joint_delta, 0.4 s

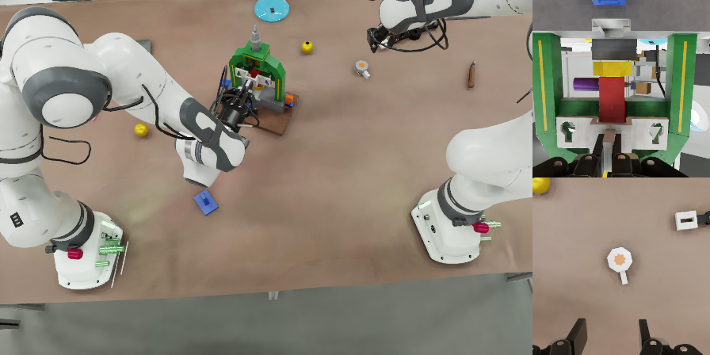R joints -20 -3 36 -138 0 143 -1, 498 -391 192, 12 0 -99, 26 -97 3, 51. L joints -60 27 -7 -140 141 98 10, 394 34 166, 90 -43 0, 43 90 0, 9. Camera -315 14 1057, 41 -2 -91, -6 -100 -1

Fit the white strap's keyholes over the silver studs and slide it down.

R500500500500500500500499 L506513505519511504498491
